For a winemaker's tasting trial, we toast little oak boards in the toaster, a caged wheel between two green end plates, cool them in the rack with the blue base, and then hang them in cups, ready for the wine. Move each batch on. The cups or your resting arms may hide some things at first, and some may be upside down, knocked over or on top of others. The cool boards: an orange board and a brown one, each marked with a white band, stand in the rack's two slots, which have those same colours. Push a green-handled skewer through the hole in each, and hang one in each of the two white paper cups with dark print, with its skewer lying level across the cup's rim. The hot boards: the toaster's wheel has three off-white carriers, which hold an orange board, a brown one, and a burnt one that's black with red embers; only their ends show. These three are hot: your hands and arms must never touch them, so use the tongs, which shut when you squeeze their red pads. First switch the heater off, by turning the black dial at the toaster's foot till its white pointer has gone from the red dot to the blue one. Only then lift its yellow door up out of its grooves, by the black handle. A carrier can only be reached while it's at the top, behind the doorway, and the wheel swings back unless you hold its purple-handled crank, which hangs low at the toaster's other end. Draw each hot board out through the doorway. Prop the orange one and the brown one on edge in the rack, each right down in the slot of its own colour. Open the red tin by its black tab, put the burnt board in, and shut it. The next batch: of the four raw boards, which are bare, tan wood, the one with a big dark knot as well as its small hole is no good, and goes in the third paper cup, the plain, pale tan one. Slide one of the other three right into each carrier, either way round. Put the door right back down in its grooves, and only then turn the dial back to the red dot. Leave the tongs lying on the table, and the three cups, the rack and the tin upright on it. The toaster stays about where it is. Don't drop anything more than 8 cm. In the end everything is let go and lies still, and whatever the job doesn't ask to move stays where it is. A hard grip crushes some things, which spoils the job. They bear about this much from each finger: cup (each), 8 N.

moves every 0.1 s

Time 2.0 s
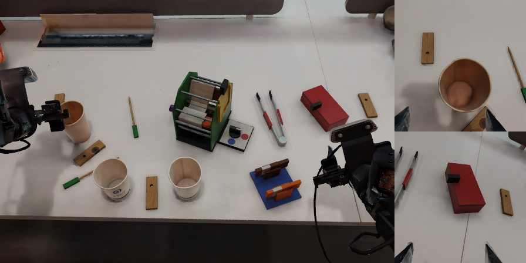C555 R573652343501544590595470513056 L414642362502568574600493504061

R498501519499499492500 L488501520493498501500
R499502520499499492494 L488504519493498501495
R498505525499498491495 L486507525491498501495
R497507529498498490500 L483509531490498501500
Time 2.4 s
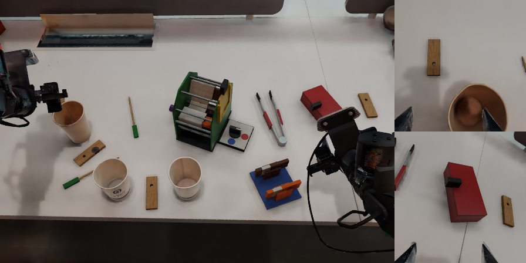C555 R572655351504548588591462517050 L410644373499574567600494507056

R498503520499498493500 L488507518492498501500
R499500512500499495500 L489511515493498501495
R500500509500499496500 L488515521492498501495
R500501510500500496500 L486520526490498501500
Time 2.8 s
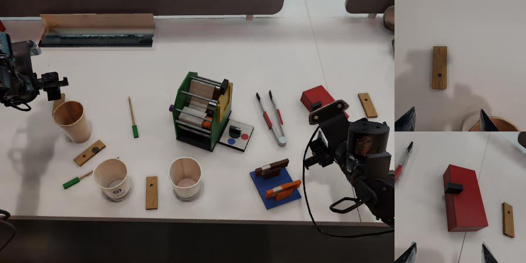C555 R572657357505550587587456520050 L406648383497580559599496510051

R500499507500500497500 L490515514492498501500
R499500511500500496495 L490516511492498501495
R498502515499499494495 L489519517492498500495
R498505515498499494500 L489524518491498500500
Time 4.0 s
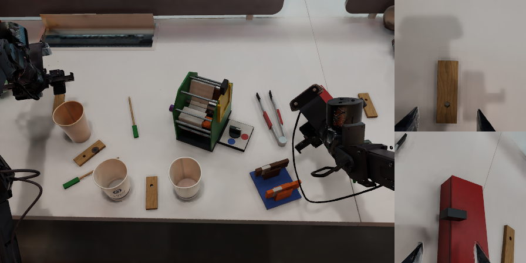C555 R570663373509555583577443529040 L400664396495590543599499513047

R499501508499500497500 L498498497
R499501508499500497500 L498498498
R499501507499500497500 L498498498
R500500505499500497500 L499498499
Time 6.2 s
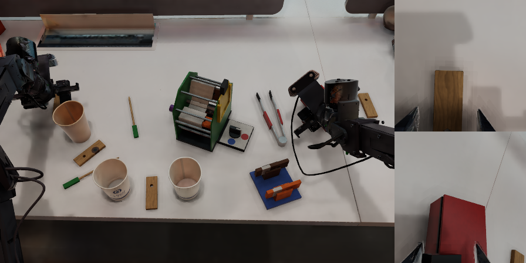C555 R572668386506559580577446534040 L398675399494590543599500514047

R505485501496500512500 L499509501
R508485502495500513500 L499506501
R511482503493500516500 L499506500
R515481504493501517500 L499506500499500500460
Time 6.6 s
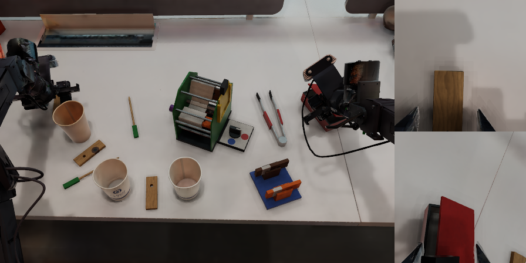C555 R576661388495565576586464537040 L398677399494590543599500514039

R516484504492500517500 L499506501499500500460
R515490504491499517500 L500504500499500500468
R514495504491499518500 L500503499499500500476
R515499503491499518500 L500503499499500500476
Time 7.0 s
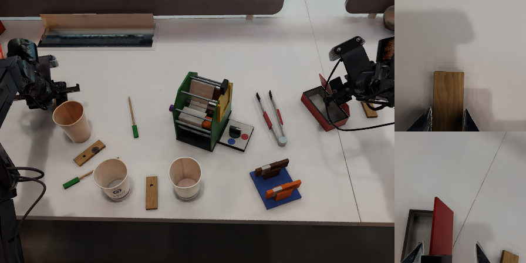C555 R584655391482568571591485538040 L398677400494590543599500514025

R516500504491499518500 L500503499499500500476
R516502505491499518500 L500503499
R515504504491499517500 L500502499
R512505502492499516500 L500502499
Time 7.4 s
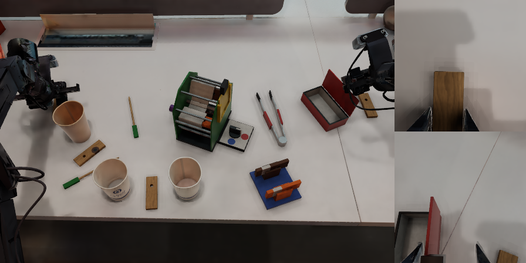C555 R591655394470569566592504538040 L398677400494590543599500514025

R510506502493499514500 L500502499
R507498496495498510500 L500502499
R505493489497498506500 L500502499
R504489488499498504500 L500502499
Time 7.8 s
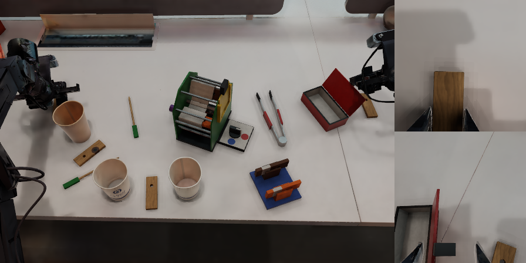C555 R596656393462570561591517537040 L398677400494590543599500514025

R503488490500499503500
R501487492
R500490492
R500491492
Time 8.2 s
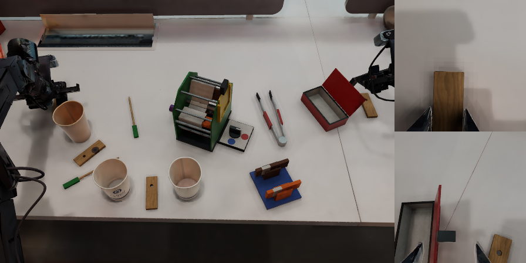C555 R597653391462569561591518536040 L398677400494590543599500514025

R500491492
R500490493
R500492494
R499494495
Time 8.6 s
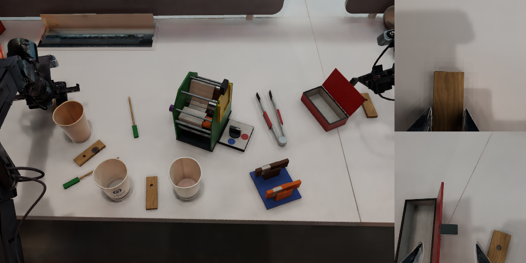C555 R598652389462569561591518537040 L398677400494590543599500514025

R498494497
R498495497
R498495497
R497495498
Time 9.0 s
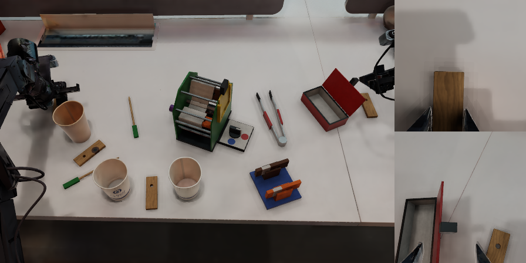C555 R598651389461569561591519537040 L398677400494590543599500514025

R498496498
R499498499
hold
hold
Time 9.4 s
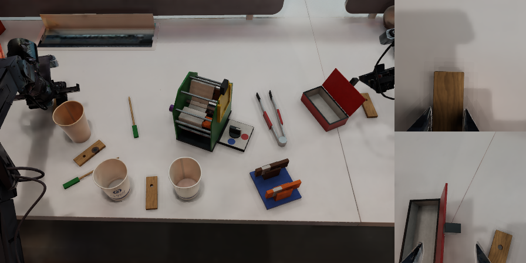C555 R598650388460568561591519538040 L398677400494590543599500514025

hold
R492500498501496500495 L500493499
R485499496501492500495 L500485498
R476498494502488500492 L502475489
R469497492503485499494 L503465482
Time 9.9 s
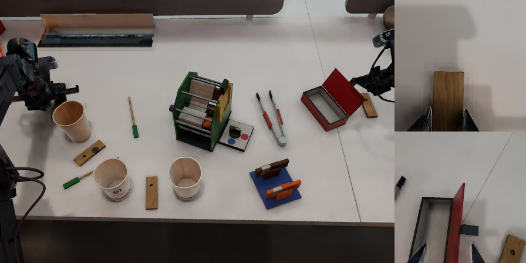C555 R592650387454568558586519547032 L398676396494592539599500514025

R471496493503486499500 L503460483
R473497493503487500494 L502457484506501500490
R475498493503487500495 L504460479505501500490
R473497493503487500500 L504462476505501500490
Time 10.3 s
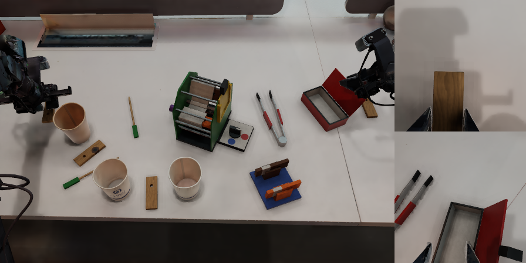C555 R582649384445566551577517561026 L399666385494592538599501515025

R481498495502491500500 L503468488506501500490
R481498495502491500495 L504469488506501499490
R478498494503489500495 L507468481505501499490
R474498493503487500500 L508464475505501499490
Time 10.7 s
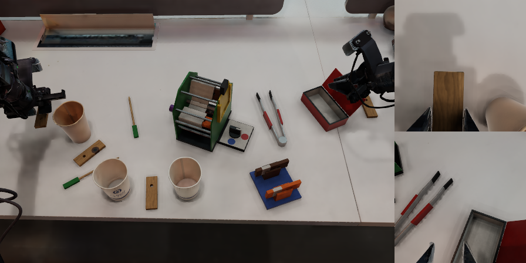C555 R576649383440565547570515570022 L400660378493592538599501515025

R480499496502490500500 L506469487505501499490
R481502496502490500495 L511474486504501499490
R478507494501489500495 L518477479504501499490
R475509493501487500500 L521472474504501499490
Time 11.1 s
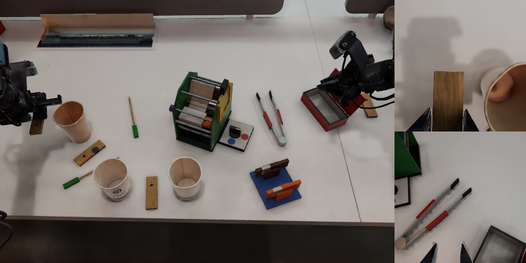C555 R567648381433563539558511580017 L403653367494592538599501514025

R480506495501491501500 L515474488505501499490
R481507495501491501500 L518481488505500499490
R478509494501489500500 L526486483504499499490
R475511493501487500500 L531483481504499499490
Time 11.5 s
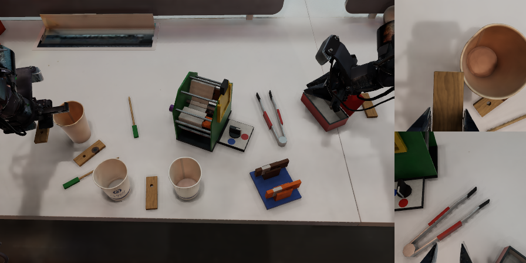C555 R559649379429562532548509588017 L411650359494592538599501514025

R479509494500490500500 L522483492505500499490
R481510494501491501492 L521487492505499499490
R478512494502489501492 L526490488504498499490
R475515493502487500500 L535489485504499499490
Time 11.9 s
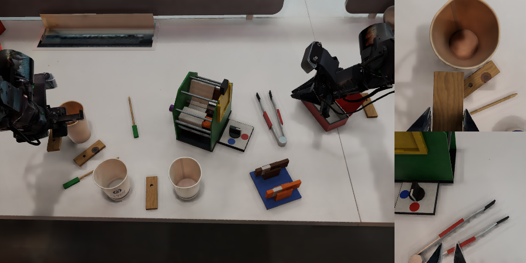C555 R553651378426562526538507592009 L418649354493592538599501514025

R480513494500490500500 L525488493505499498490
R480511493500491501500 L522489492505499499490
R478512493501489501500 L526490489505498499490
R476516493501487500500 L535489486504499498490
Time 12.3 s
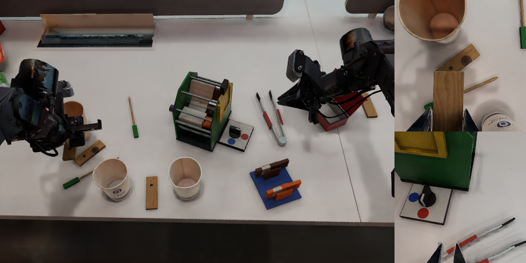C555 R544656376423561516523504597009 L430648347493592539599502513025

R480513493500490500500 L524489492504499498490
R481512492500491501491 L522491491504498498490
R479513493501490501491 L527491487504498499490
R476516492501488500500 L535490484504499498490
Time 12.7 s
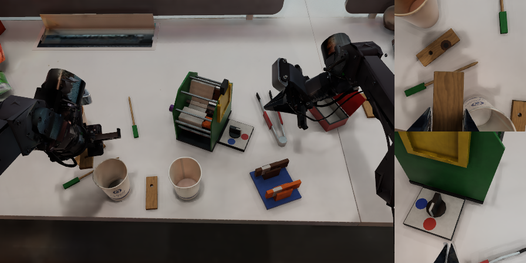C555 R536660374421561507510501599000 L440648342493592540599502513025

R481513492500491500500 L523491490503498498490
R486509493499493501500 L521492490503497498490
R490507496500495501500 L527492487503498498490
R490510496499495500500 L535492483503499497490
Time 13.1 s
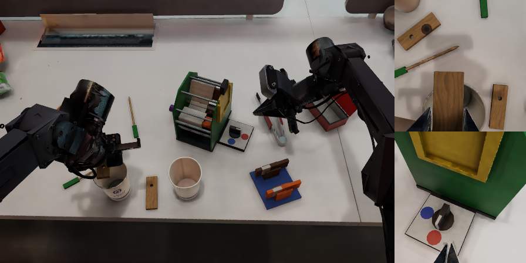C555 R531662373421561502501499600000 L450648336493591540599502514025

R492508496499496500500 L523492489503498497490
R494506496498497500500 L521492489503497498490
R498504498 L526492487503497498490
R500505498 L535492482503499498490
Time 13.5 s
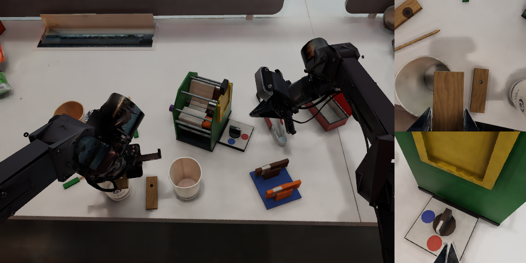C555 R529662372421561499498499600000 L459647330492591540599502514025

R500505498 L523492489503498497490
R500505498 L522493490502497497490
R500504499 L527493488502497498490
R500502499 L535493483502499497490
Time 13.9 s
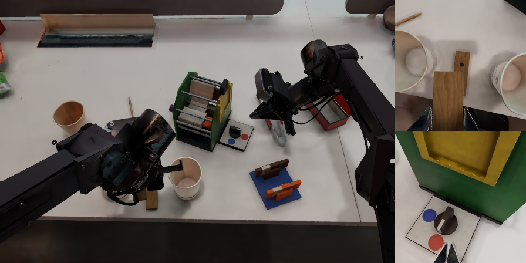C555 R529664372421561498498500600000 L469648323492591540599502514025

L523493489502498497490
L522492490503497497490
L527492487503497498490
L535493483502498497490
